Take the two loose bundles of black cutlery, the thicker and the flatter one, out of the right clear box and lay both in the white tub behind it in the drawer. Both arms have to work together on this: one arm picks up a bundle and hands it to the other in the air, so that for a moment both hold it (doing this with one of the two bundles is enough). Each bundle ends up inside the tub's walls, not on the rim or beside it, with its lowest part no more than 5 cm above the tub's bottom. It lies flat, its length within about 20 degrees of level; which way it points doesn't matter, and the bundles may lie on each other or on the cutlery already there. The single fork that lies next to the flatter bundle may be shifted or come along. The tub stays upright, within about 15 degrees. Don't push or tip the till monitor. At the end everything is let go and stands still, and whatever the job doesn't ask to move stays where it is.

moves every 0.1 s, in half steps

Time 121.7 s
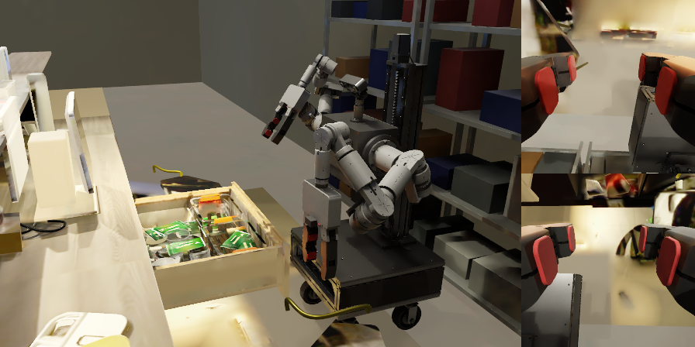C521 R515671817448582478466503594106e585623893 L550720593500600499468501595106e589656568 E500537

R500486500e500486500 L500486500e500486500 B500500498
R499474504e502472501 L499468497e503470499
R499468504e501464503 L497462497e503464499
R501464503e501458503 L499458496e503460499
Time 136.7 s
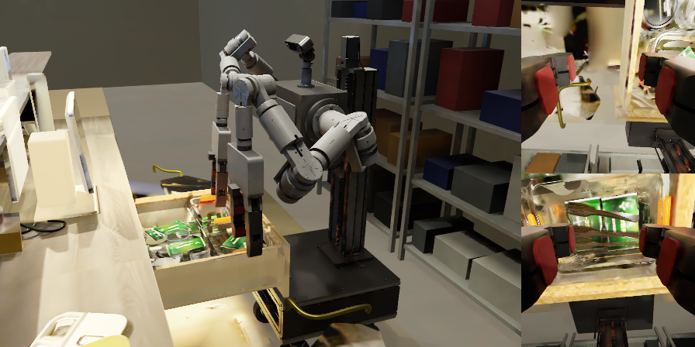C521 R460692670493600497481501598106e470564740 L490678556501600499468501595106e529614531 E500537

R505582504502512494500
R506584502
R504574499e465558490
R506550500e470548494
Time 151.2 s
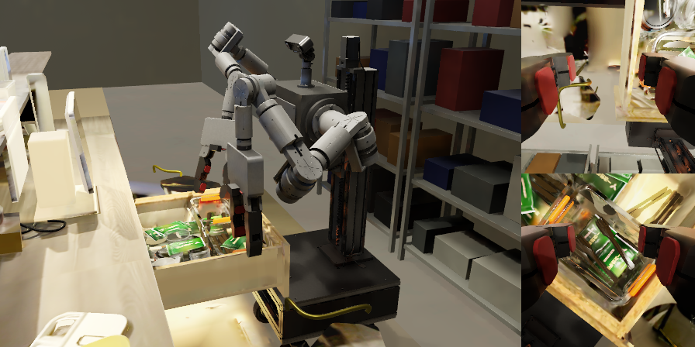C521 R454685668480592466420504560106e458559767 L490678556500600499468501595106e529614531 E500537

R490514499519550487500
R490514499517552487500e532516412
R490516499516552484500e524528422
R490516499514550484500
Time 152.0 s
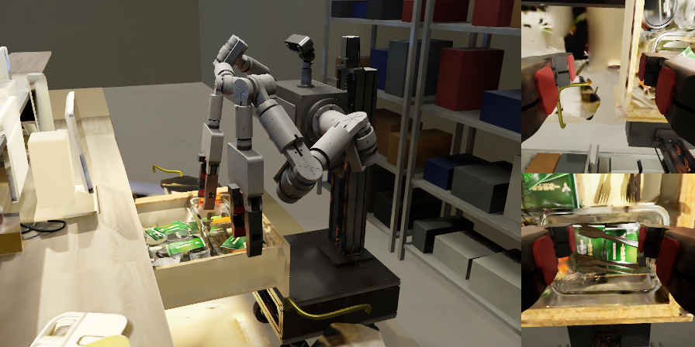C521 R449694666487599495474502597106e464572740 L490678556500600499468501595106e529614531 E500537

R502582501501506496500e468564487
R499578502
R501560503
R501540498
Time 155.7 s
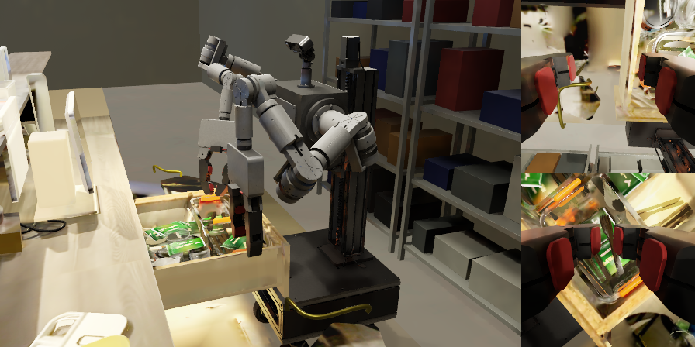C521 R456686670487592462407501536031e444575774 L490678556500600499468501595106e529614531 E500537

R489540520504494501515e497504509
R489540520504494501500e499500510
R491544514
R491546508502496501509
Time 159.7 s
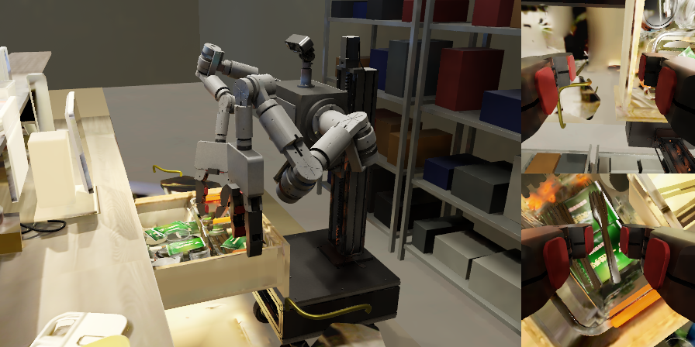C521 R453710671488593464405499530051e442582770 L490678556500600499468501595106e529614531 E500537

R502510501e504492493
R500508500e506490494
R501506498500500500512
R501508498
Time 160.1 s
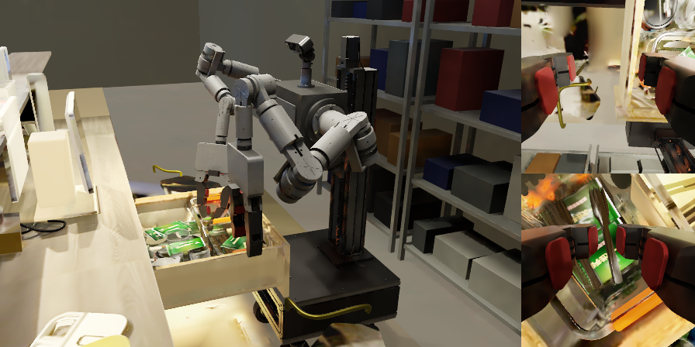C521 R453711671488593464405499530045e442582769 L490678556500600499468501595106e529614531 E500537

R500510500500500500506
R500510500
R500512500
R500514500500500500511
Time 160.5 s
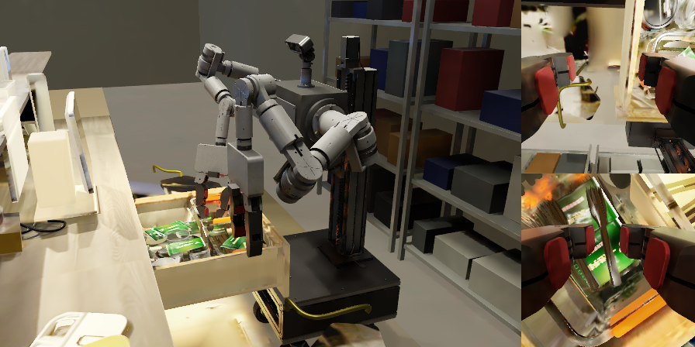C521 R452713670487592464405499531047e442582768 L490678556500600499468501595106e529614531 E500537

R502512501
R500508500e504494495
R500504500e504492495
hold
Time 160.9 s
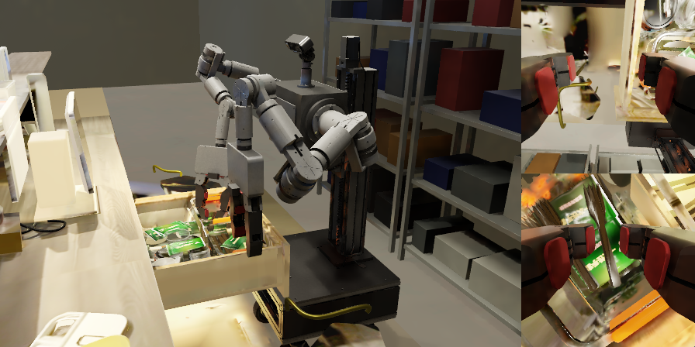C521 R452714670487592464405499531050e442582767 L490678556500600499468501595106e529614531 E500537

hold
hold
hold
hold
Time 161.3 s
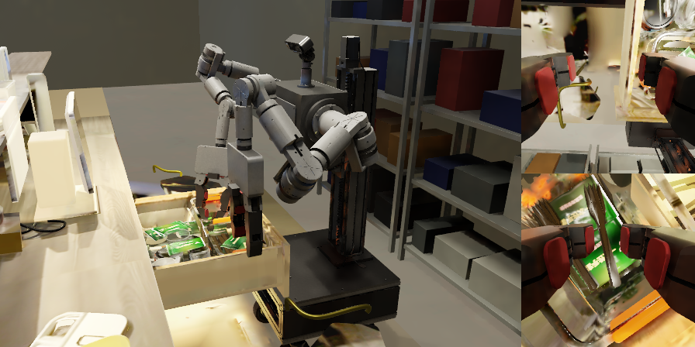C521 R452714670487592464405499531051e442582767 L490678556500600499468501595106e529614531 E500537

hold
hold
hold
hold
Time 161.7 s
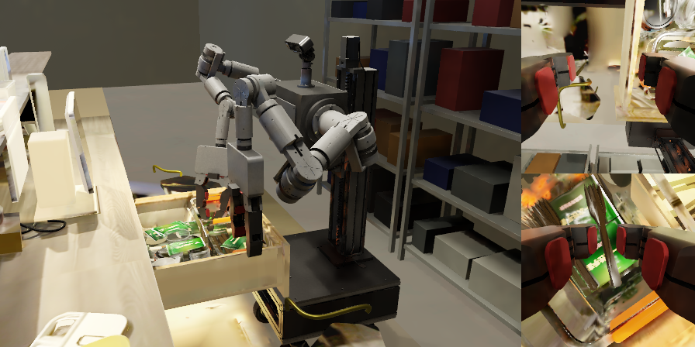C521 R452714670487592464405499531046e442582767 L490678556500600499468501595106e529614531 E500537

R500502500500500500507
hold
hold
R500502500500500500507
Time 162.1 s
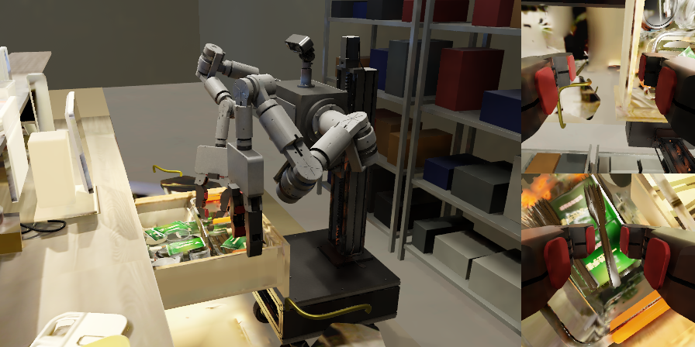C521 R452714670487592464405499531050e442582767 L490678556500600499468501595106e529614531 E500537

hold
hold
hold
hold
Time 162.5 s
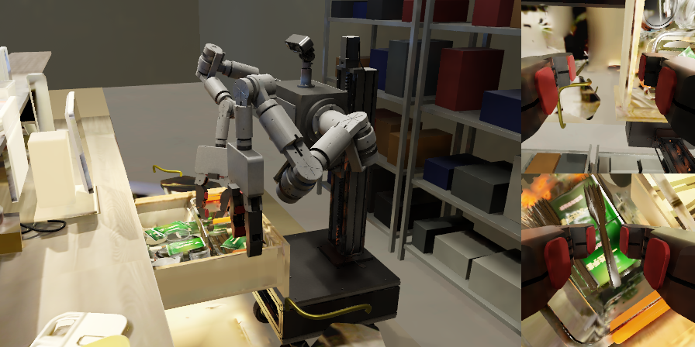C521 R452714670487592464405499531049e442582767 L490678556500600499468501595106e529614531 E500537

hold
hold
hold
hold
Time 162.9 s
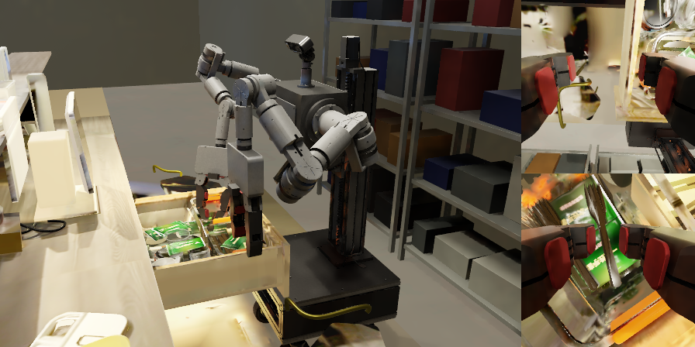C521 R453714670487592464405499531048e442582767 L490678556500600499468501595106e529614531 E500537

hold
hold
hold
hold
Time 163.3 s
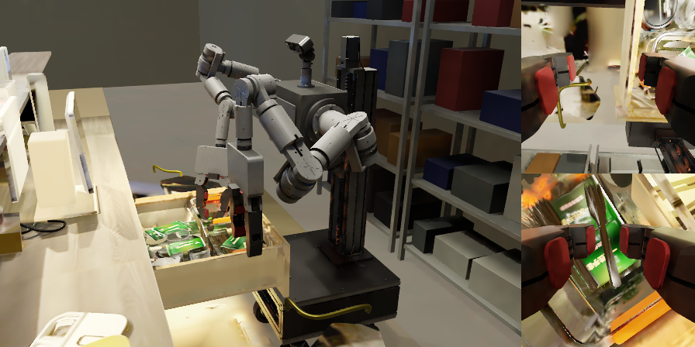C521 R453714670487592464405499531049e442582767 L490678556500600499468501595106e529614531 E500537

hold
hold
hold
hold
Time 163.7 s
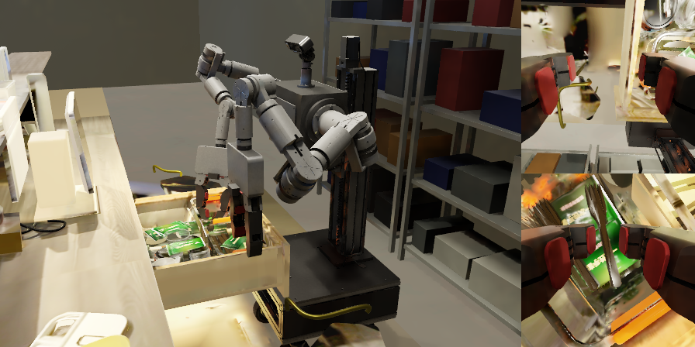C521 R453714670488592464405499531047e442582767 L490678556500600499468501595106e529614531 E500537

hold
hold
hold
hold
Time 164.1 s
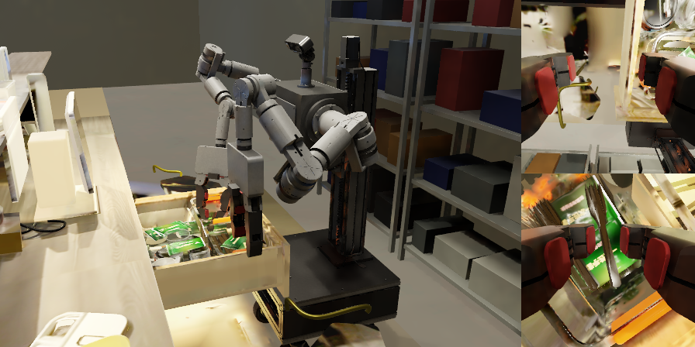C521 R453714670488592464405499531049e442582767 L490678556500600499468501595106e529614531 E500537

hold
hold
hold
R500504500
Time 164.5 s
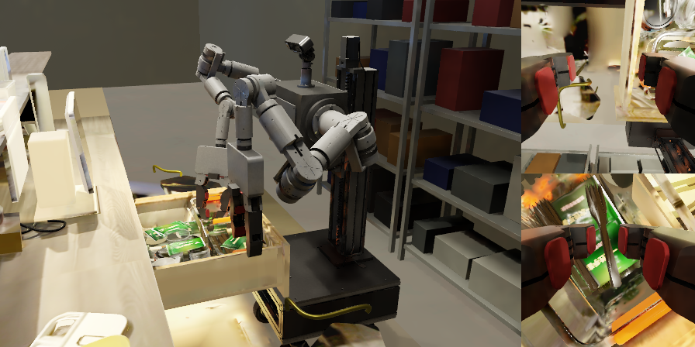C521 R453714670488592464405499531047e442582767 L490678556500600499468501595106e529614531 E500537

R500508500
R502506501
hold
hold
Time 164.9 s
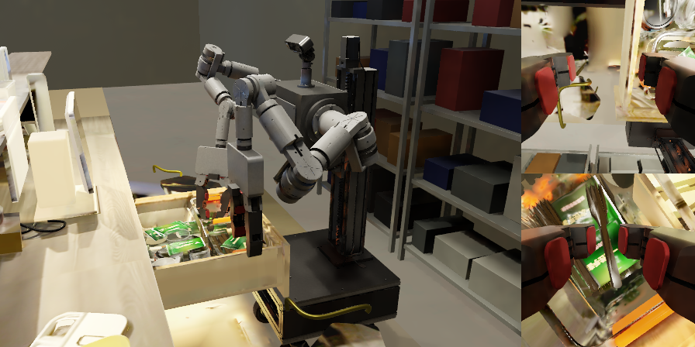C521 R453714669488592463405499530046e442583767 L490678556500600499468501595106e529614531 E500537

hold
R500502500500500500460
R500504500500500500460
R499504502500500500478
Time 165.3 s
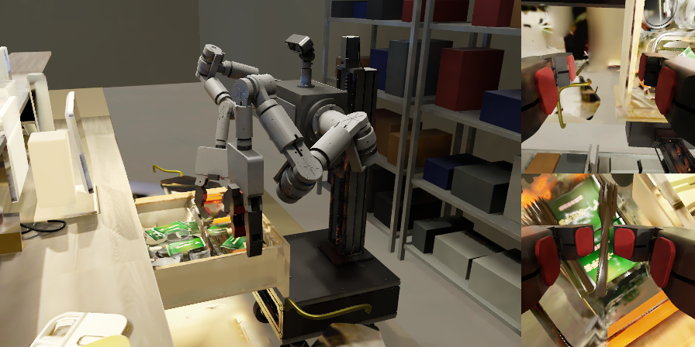C521 R453715670488592463405499531004e442583767 L490678556500600499468501595106e529614531 E500537

hold
hold
hold
R500494500
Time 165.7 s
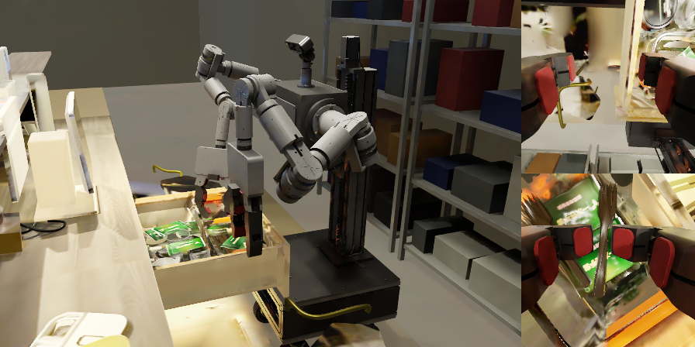C521 R453715670488592464405499531003e442583767 L490678556500600499468501595106e529614531 E500537

R501484498
R503482499500508500497
R504482499500516500497e517472481
R509466503500518500497e525458481
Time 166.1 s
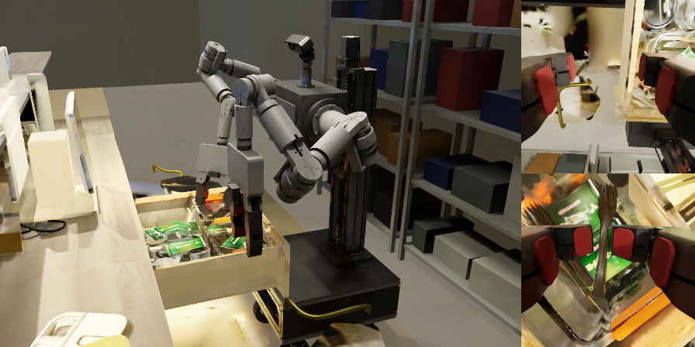C521 R454711671485593465407500538003e444578766 L490678556500600499468501595106e529614531 E500537

R514448503500518500497
R510426495496510501497
R508412490494504500497
R480410491494514498497e527446532
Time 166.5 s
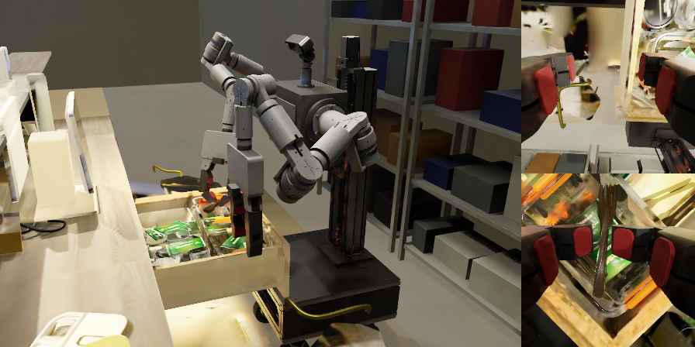C521 R457696669484592464410502544003e449569767 L490678556500600499468501595106e529614531 E500537

R455418495495526496497e529450527
R447446501499540497497
R452472505501550496497
R461488504503554499497
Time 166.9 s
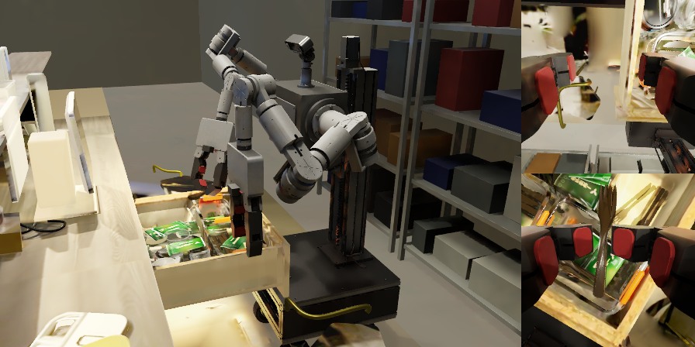C521 R446685669475592469429504570003e455561766 L490678556500600499468501595106e529614531 E500537

R466494501502554501497e545482435
R477498500501540503497
R485500501501526503497
R493500502502512501497
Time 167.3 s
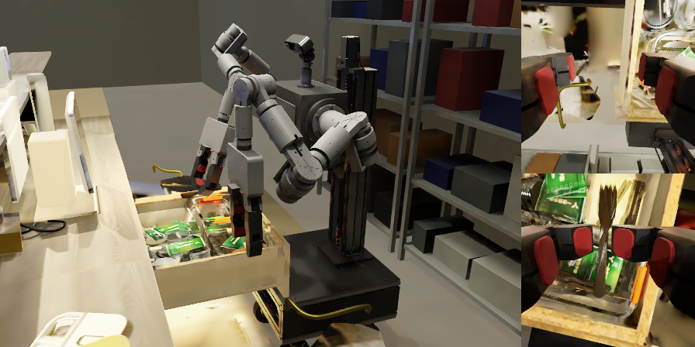C521 R442685669468592478449503586003e461559757 L490678556500600499468501595106e529614531 E500537

hold
hold
hold
hold
R479506493501504498497
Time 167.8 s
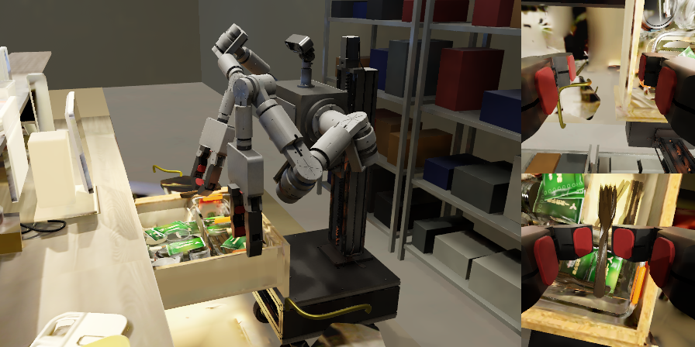C521 R442685670468592478449502586003e462559756 L490678556500600499468501595106e529614531 E500537

R460512486503508497497
R426520477504516493497
R400528470505520491497
R392534470508520490497
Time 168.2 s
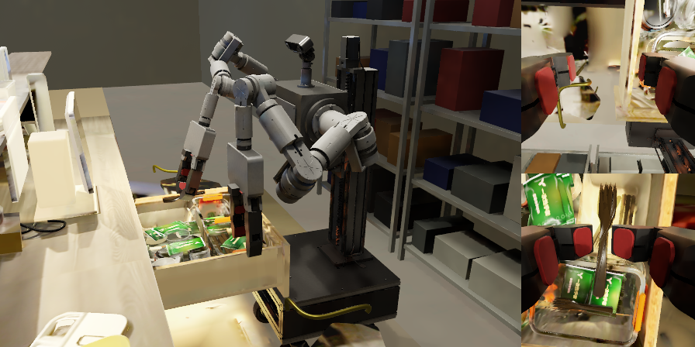C521 R426687664469594483459503591003e458567750 L490678556500600499468501595106e529614531 E500537

R396540471508520490497
R419556477506514487497
R441570482505508485497
R467582491504504489497
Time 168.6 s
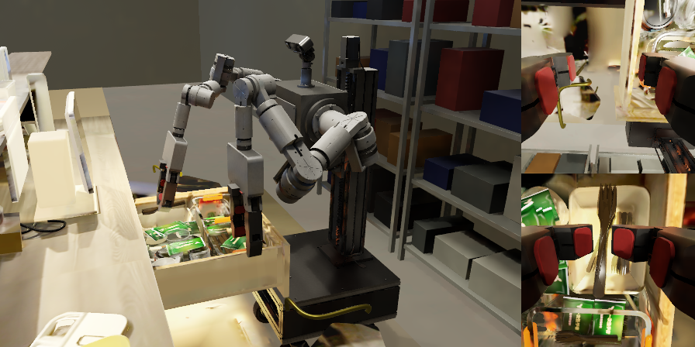C521 R407696658475596489468502595003e458590734 L490678556500600499468501595106e529614531 E500537

R479592506507504492497
R490570503506500496497
R497558501
R500540500 L502506501
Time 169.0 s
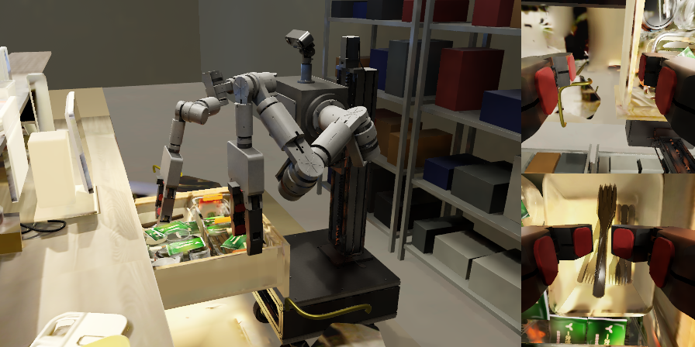C521 R405713659478597491469502595003e459607730 L490676556500600498468502595106e530612531 E500537

R498524499 L500512500
R498512499 L500510500
R498506499
hold
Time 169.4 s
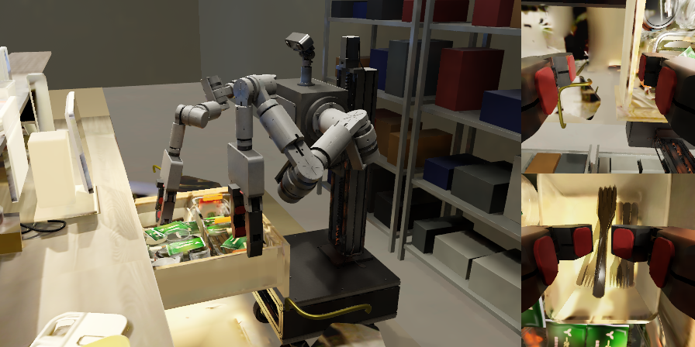C521 R405715659478597491469502595003e459611730 L490678556500600499468502595106e530614531 E500537

hold
R500500500500500500535
R500496500500500500535
R500492500500500500530
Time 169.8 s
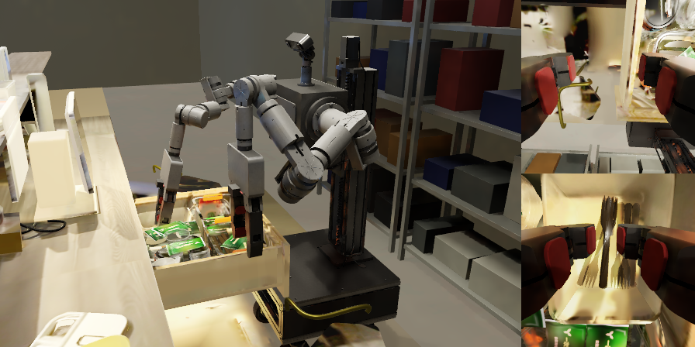C521 R405715659478597491469502595044e459611730 L490678556500600499468502595106e530614531 E500537

R500490500500500500505
R500468500500500500511
R500446500500500500516
R500422500500500500509
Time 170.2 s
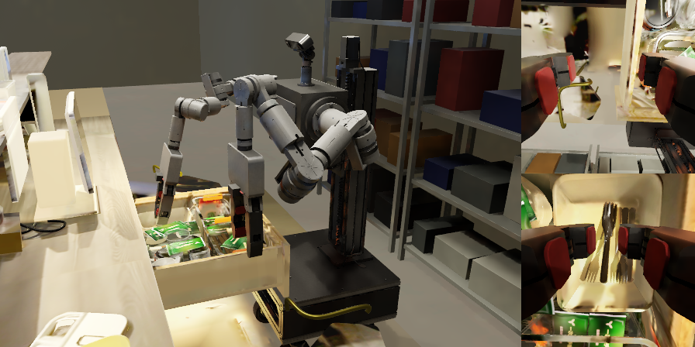C521 R405707659478597491469502595054e459607729 L490678556500600498468502595106e530614531 E500537

R500410500500500500518
R502428501500500500540
R506452500503500499540
R539462505503500497516
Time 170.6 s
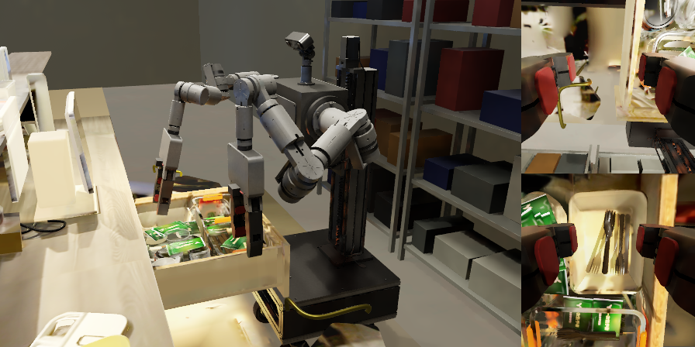C521 R406694660478597491469502595101e460600730 L490678556500600499468501595106e530614531 E500537

R568462511e482504517
R597478514501500496506e466528533
R609494520502502494500
R612498524502502494500
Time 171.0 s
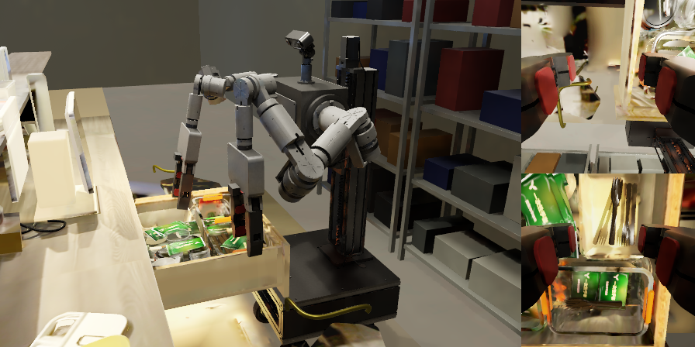C521 R424689661481598492469502595106e455603733 L490677556500600499468501595106e530613531 E500537

R616498519502500494500
R616498519502500494500e496494507
R616498519502500494500e498482506
R614496520502500494500
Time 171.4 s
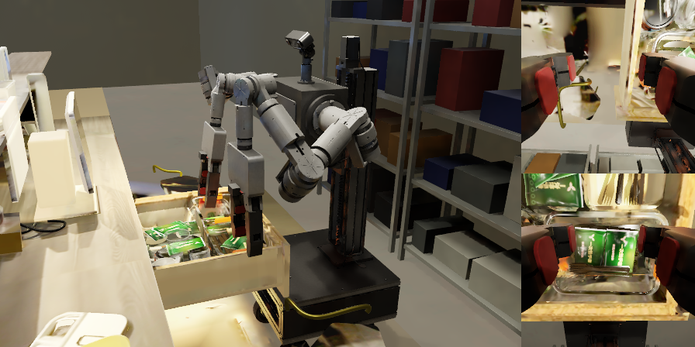C521 R452689665486599493470502595106e454604734 L490677556500600499468501595106e530613531 E500537

R612496517502500494500
R585496512
R559496507e505474498
R527498503e499472504
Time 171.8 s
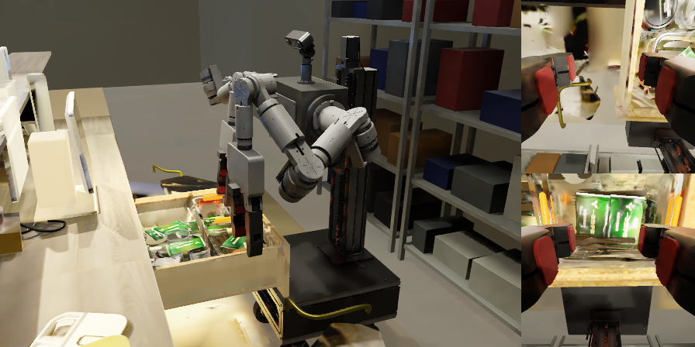C521 R468689668488599495470501595106e456603732 L490677556500600499468501595106e530613531 E500537

R506498500
hold
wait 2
R504514499501502496500
R509530499503504492500
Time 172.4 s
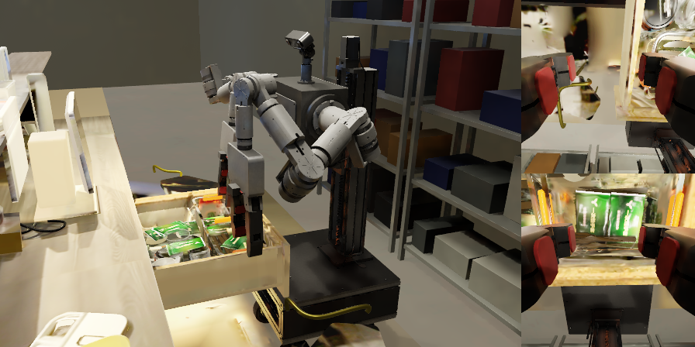C521 R469691668489599495471501596106e456603733 L490677556500600499468501595106e530613531 E500537

R514556496503504491500
R516578495501504490500e494522506
R511576498502502494500e492516510
R508562496
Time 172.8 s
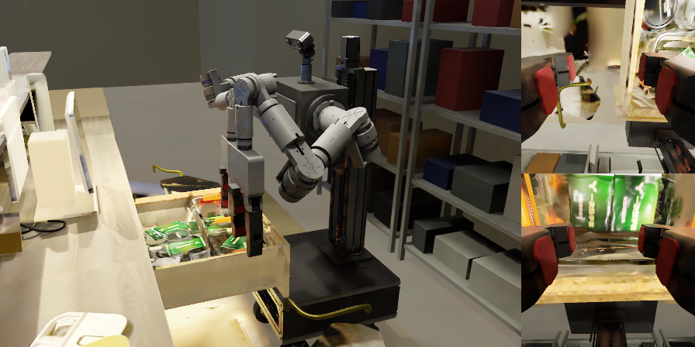C521 R471704667495600497472502596106e455607734 L490677556500600499468501595106e530613531 E500537

R501540498
R502522501
R501508498
hold
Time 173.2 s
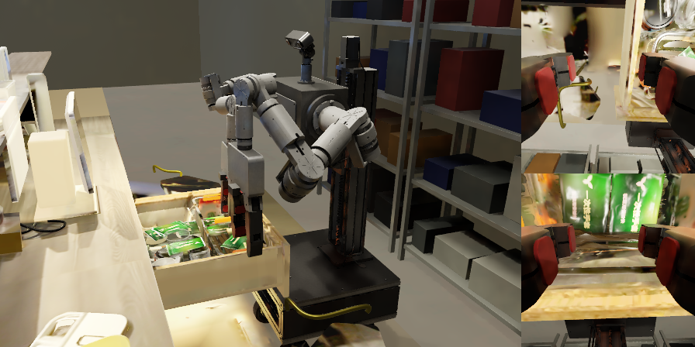C521 R471710668494600498473501596106e455610734 L490677556500600499468501595106e530613531 E500537

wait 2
R500502500
hold
R500502500
R500502500
R500504500
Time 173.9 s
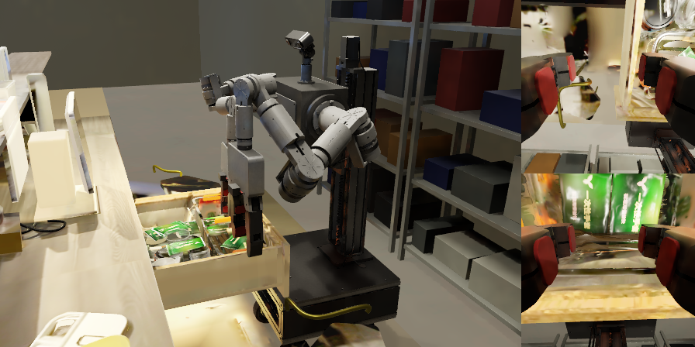C521 R471711668494600497473501596106e455611734 L490677556500600499468501595106e530613531 E500537

hold
R500504500
R500504500
R498502499
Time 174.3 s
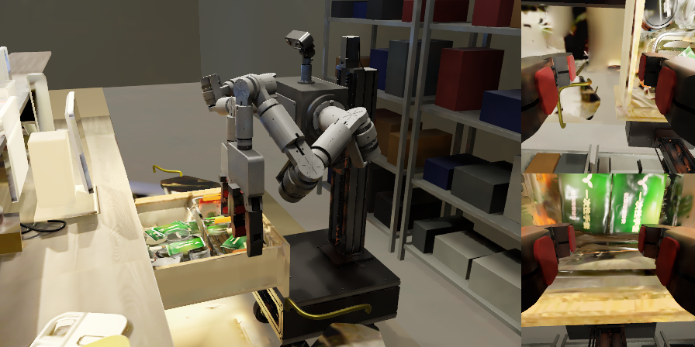C521 R471711668494600497473501596106e455611734 L490677556500600499468501595106e530613531 E500537

R500500500
R500500500
R500498500
R500496500
R500494500
R500496500
hold
R498502499
R498504499
R490502499500510500500 Le515476486
R482500496503520499500 Le518470483
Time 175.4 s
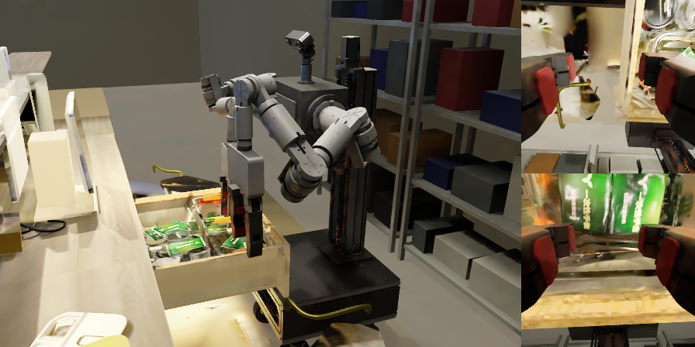C521 R470712667494600498477501597106e455611734 L490678556500600499468501595106e531612530 E500537

R480498497503524499500
R480498497500524500500
R480500497499524502500
R479500499499522502500
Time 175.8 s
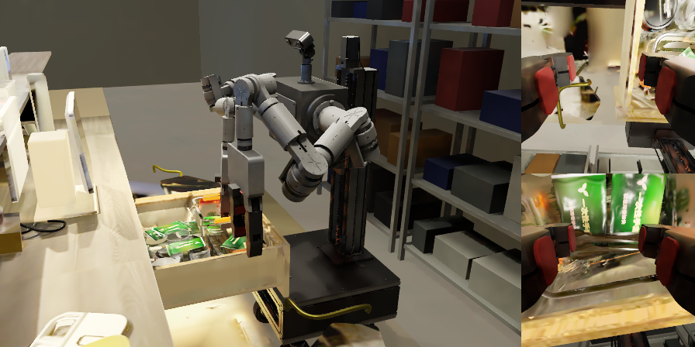C521 R466712666494600499494501600106e456611733 L490678556500600499468501595106e532611529 E500537

R479498499499522502500e501484498 Le511480491
R479498499500524500500e501482496 Le511482491
R480498497502522501500 L494498517499510502500
R480498497501522503500 L491498533499520504500
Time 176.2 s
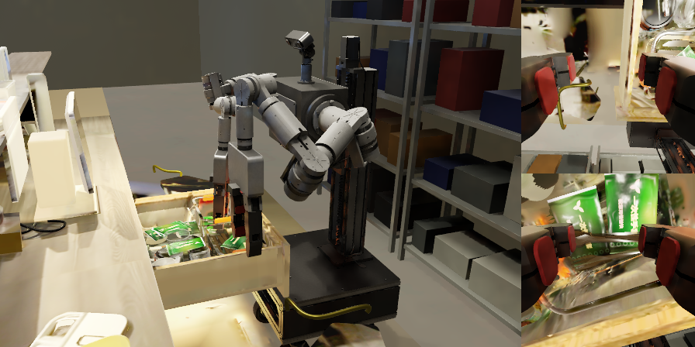C521 R462712666494600500510500599106e456609732 L489678558499600498471501596106e532609529 E500537

R488494498499514502500 L482498559500536506500
R496490501 L477498581499550508500
R499470502 L475498593499556508500
R500452500 L474498595501556509500
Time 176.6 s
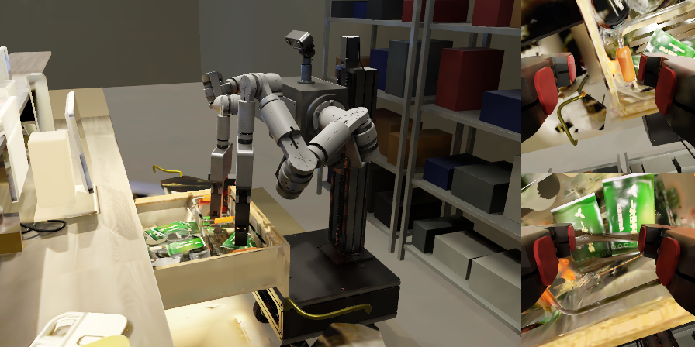C521 R461708666493600500515501599106e456606732 L485677574493600500507501600106e525610535 E500537

R499424502500496500500 L472498594501558509500
R498400506499492502500 L472498594501558509500
R493416521497476508500e485434525 L474500595504556508500
R490442535498462512500e468446544 L474500595504556508500
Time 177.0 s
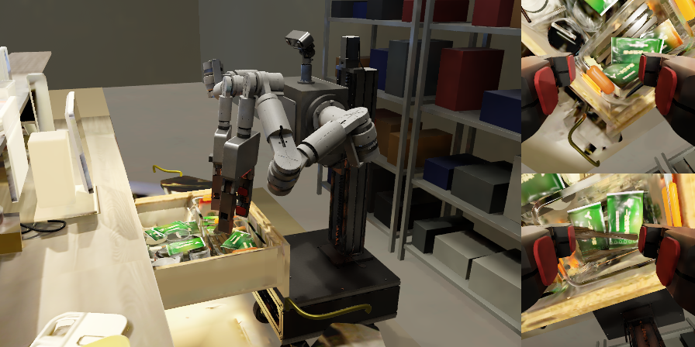C521 R460691668490599498502503600106e454596735 L479677594487599506547501588106e517612543 E500537

R486462546497452514500 L474500593506558508500
R488470549494448513500 L474500593506558506500
R486474552492448512500 L474504593506556506500e468524550
R485474550491446514500e453474594 L471508596506556506500e468530557
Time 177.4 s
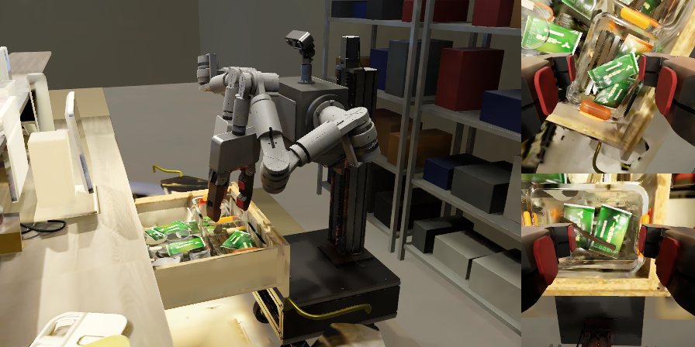C521 R458686679482598488464504593106e445592750 L473677613486598516579501561106e510616552 E500537

R486474548489446513500e458470602 L474512595507556505500
R488474547490448511500 L474512595509558503500
R496478543492448510500 L472512594509558503500
R502484537492446510500 L472512592508556503500e472512569
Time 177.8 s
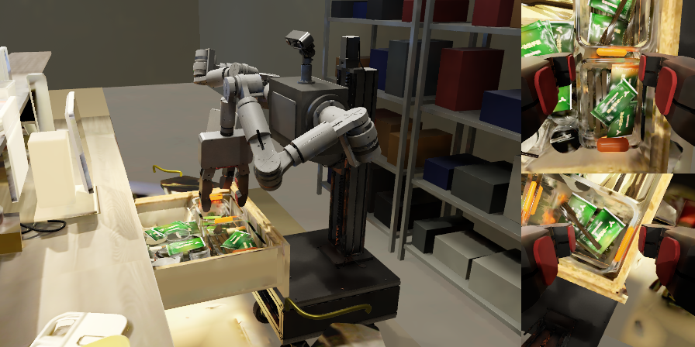C521 R457681688482595475430506571106e442584770 L468680632493596527597501524106e505619564 E500537

R509488530492446510500e592262650 L471512591508556501500e471506577
R509486529492448512500 L471514594509556499500
R506482525489446513500e780232560 L471516594509556499500
R495474521485446514500e771310518 L468512591508554501500
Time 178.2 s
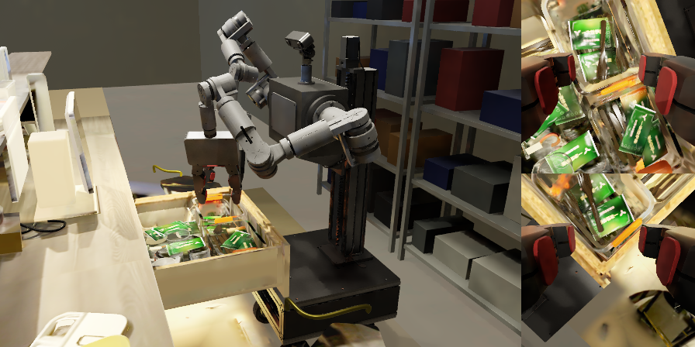C521 R463682696490594468408503539106e468544789 L463683652507594534598499482106e499617580 E500537

R475466504481460512500e697394501 L474508567506540500500
R470466494481470512500e581482541 L480506544504526501500
R475474493487484508500e521510543 L488502521502512501500
R494496498495496502500 L490506503
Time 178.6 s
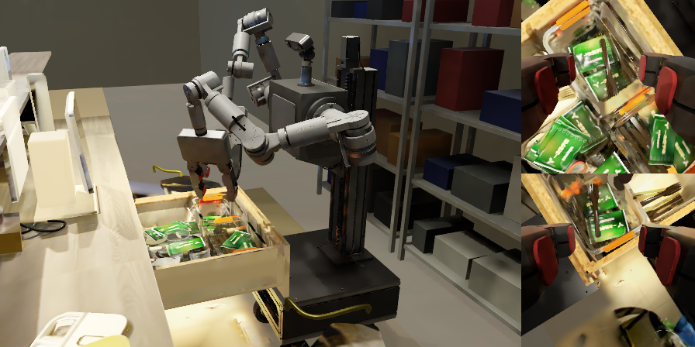C521 R460677696490590458403500523106e487535795 L460683661514593534594499465106e496611591 E500537

Re503500497 L491502497
L491502495
L493502496
L493502496
